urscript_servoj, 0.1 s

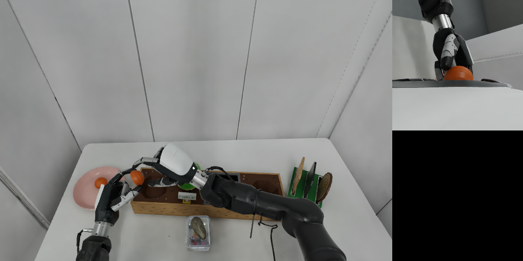R joints -63 -15 75 20 -13 -8 -32, 453 188 251, -23 85 -47, 22 52 82, 63, tips -63 111 176, -56 196 166, -41 122 106, -58 127 97, -85 124 93. L joints -3 24 -3 -15 -31 7 4, 453 214 231, 33 -89 33, 91 39 13, 50, tips -5 118 188, -5 188 182, 5 124 115, 24 129 113, 45 130 116. Camera 13 36 834, 74 -1 -68, -2 -100 -1
servoj([-1.0996, -0.2551, 1.3046, 0.3469, -0.2271, -0.1383, -0.5522]) # right
rq_move(88) # right
set_thumb([-0.063, 0.111, 0.176]) # right
set_index([-0.056, 0.196, 0.166]) # right
set_middle([-0.041, 0.122, 0.106]) # right
set_ring([-0.058, 0.127, 0.097]) # right
set_little([-0.085, 0.124, 0.093]) # right
servoj([-0.0437, 0.4116, -0.0568, -0.2697, -0.5394, 0.1252, 0.0664]) # left
rq_move(121) # left
set_thumb([-0.005, 0.118, 0.188]) # left
set_index([-0.005, 0.188, 0.182]) # left
set_middle([0.005, 0.124, 0.115]) # left
set_ring([0.024, 0.129, 0.113]) # left
set_little([0.045, 0.130, 0.116]) # left

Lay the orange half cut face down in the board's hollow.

servoj([-1.1002, -0.2360, 1.3111, 0.3625, -0.2402, -0.1313, -0.5582]) # right
rq_move(70) # right
rq_move(255) # left
set_thumb([-0.005, 0.117, 0.188]) # left
